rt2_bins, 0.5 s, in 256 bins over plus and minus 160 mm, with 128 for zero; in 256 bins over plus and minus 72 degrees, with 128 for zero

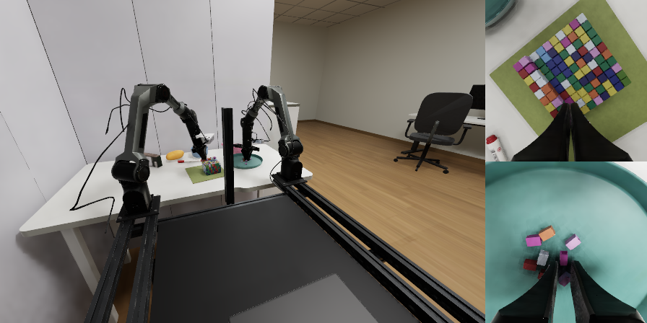R 347 -249 19, -3 -1 -100, -81 -59 3, 12. L 299 23 84, -9 -24 -97, -88 48 -4, 0. Camera -613 165 442, 85 -34 -39, -37 -93 0

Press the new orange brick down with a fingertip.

0 128 128 128 128 129 128 245 130 128 137 128 128 128 255
